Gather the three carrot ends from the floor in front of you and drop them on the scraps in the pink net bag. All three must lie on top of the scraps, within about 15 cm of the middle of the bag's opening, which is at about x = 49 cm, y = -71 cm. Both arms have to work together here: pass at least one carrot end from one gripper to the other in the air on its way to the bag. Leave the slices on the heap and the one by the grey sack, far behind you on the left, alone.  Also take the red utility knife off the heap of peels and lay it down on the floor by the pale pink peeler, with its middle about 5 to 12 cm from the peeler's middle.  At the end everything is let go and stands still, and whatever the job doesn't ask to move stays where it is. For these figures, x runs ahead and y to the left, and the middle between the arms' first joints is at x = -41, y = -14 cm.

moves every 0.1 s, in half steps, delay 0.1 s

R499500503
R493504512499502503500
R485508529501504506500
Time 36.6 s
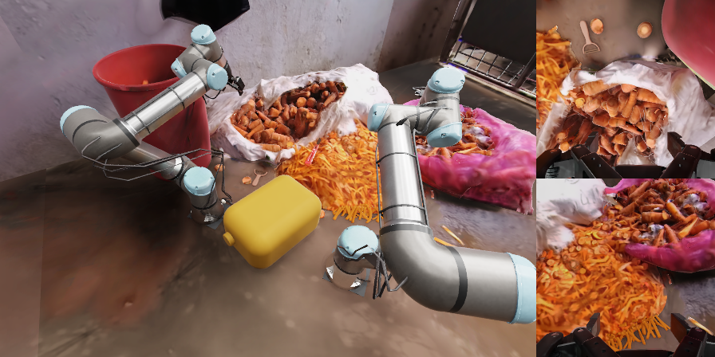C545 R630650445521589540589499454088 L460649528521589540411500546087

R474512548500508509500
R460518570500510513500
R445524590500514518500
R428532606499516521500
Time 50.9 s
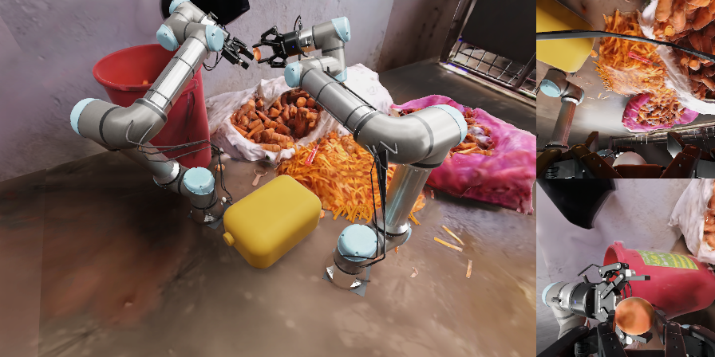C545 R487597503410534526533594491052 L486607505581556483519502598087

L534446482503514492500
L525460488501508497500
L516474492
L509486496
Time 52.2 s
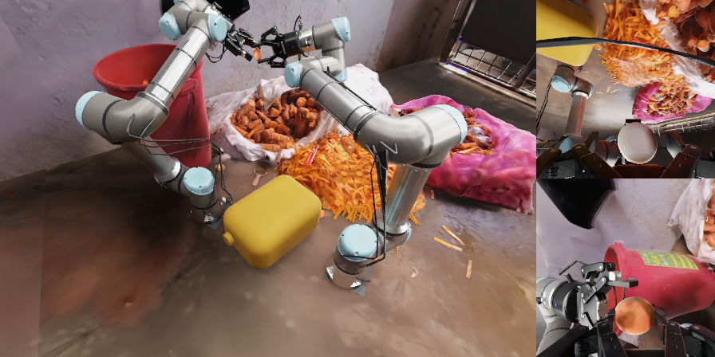C545 R487597503410534526533594491052 L491599502581553477527500596087

L503502505501500497488
L503502507
L502502508
L501502506500500500460
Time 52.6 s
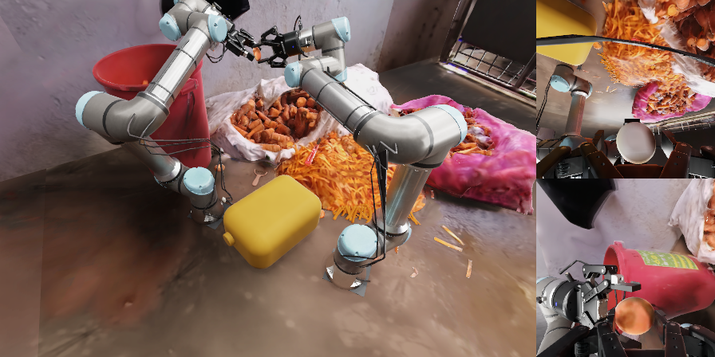C545 R487597503410534526533594491052 L491599503582553477527500596075

L501500506500500500460
L502500504500500500460
hold
L501498502500500500460
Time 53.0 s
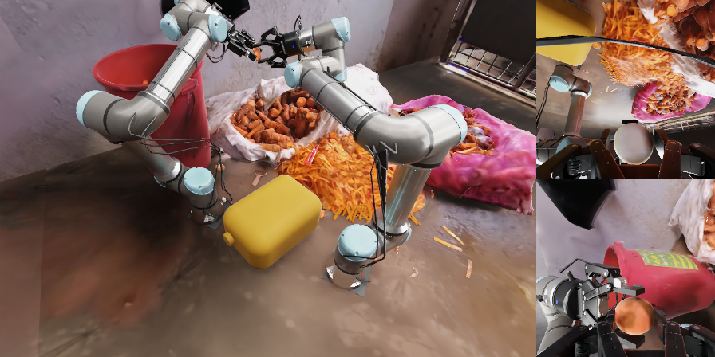C545 R487597503410534526533594491052 L491599503582553477527500596054

L500500500500500500460
L500500500500500500460
R500500500500500500536 L500500500500500500460
R500500500500500500536
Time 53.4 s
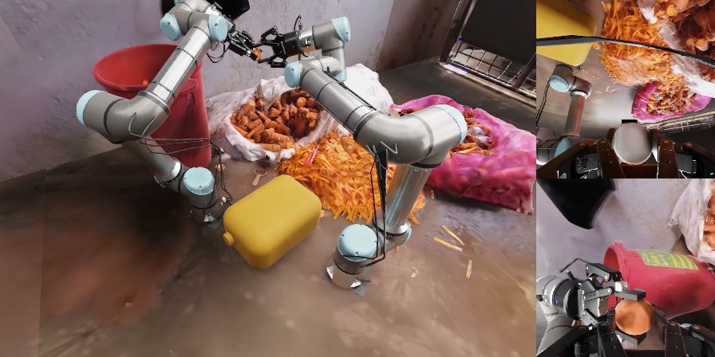C545 R487597503410534526533594491052 L491599504582553477527500596048

R500500500500500500536
R500500500500500500536
R500500500500500500529
R500500500500500500514
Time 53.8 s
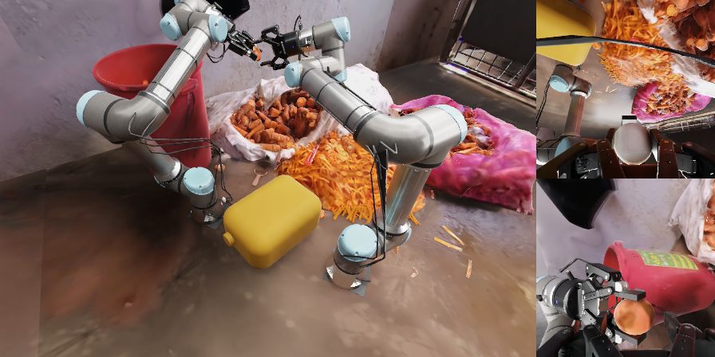C545 R487597503410534526533594491081 L491599504582553477527500596048

hold
hold
L485482505
L470464507
L445432515
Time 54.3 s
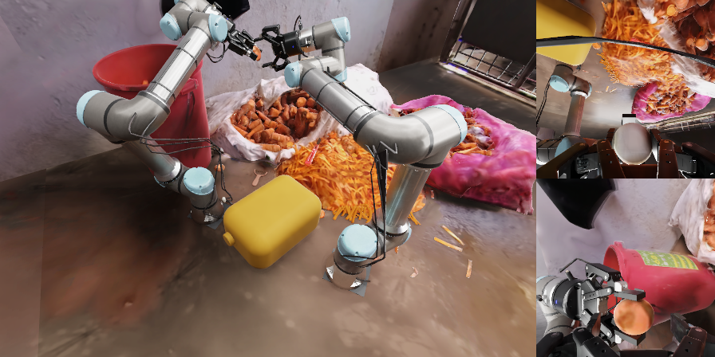C545 R487597503410534526533594491087 L491598504582553477527500596048

L423408520
L423406520
L427412519
L449438513
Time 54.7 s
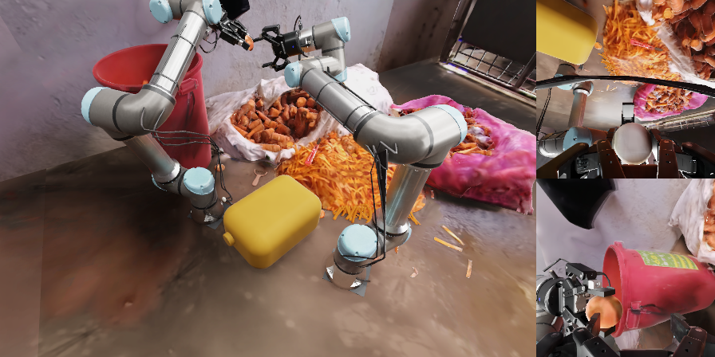C545 R487597503410534526533594491087 L483589506582553477527500596048

L467460509
L482478504
L490490502
L496496500
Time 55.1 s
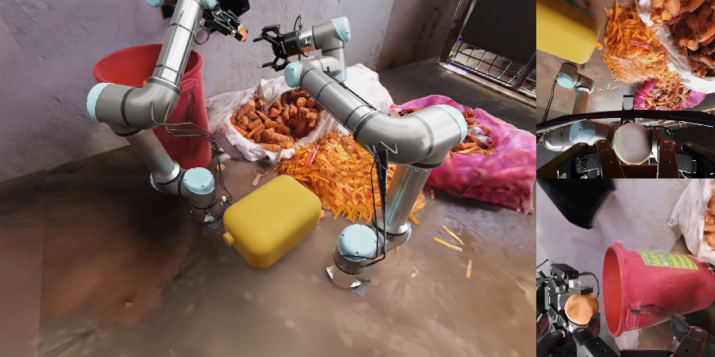C545 R487597503410534526533594491087 L478583507582553477527500596048

hold
hold
hold
hold
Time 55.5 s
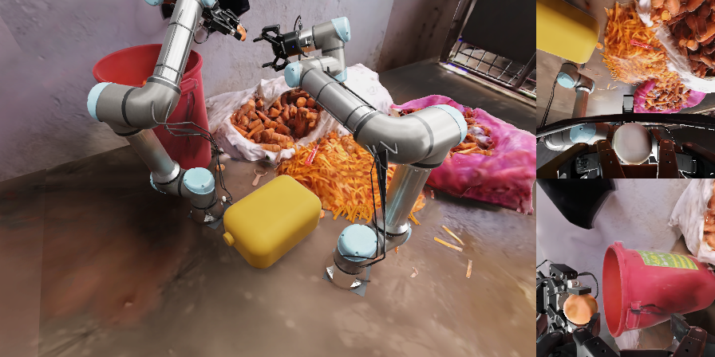C545 R487597503410534526533594491087 L478583507582553477527500596048

R512484497
R525470493
R551438485
R571410478
R590388471
R602374468
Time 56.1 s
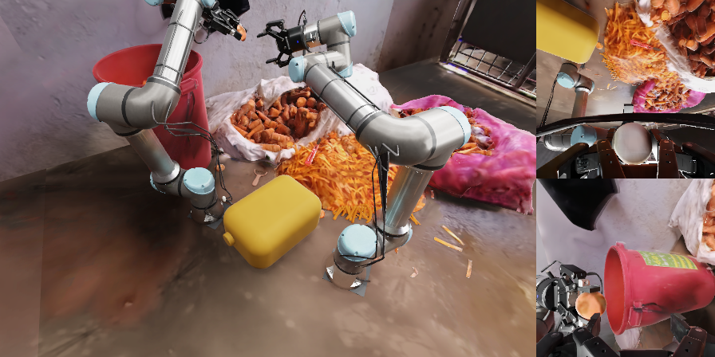C545 R492592502410534526533594491087 L478583507582553477527500596048

R604370467
R606368466
R590386471
R577406475
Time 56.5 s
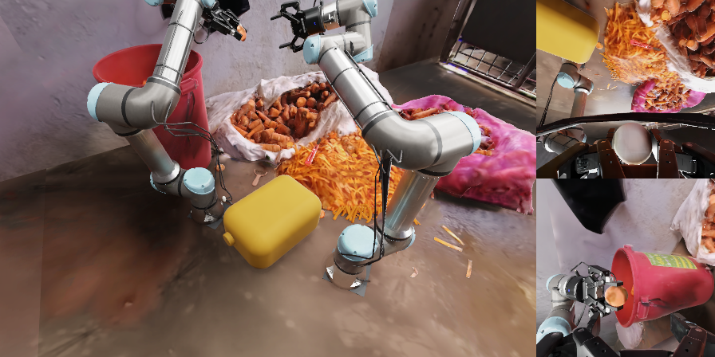C545 R504577499410534526533594491087 L478583507582553477527500596048

R551434483
R532458487
R518476492
R508488494
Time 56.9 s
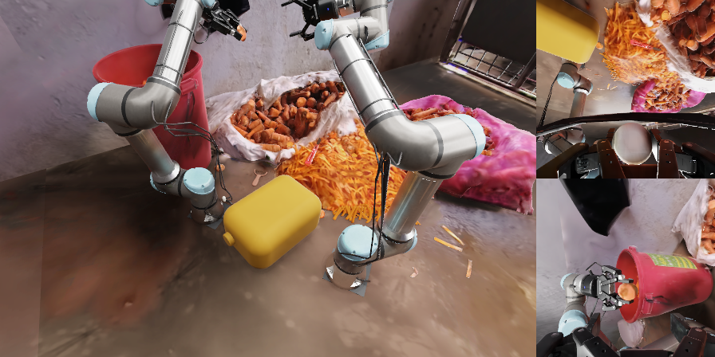C545 R511568497410534526533594491087 L478583507582553477527500596048

R505492496
R503494496
R501496497
R501496497
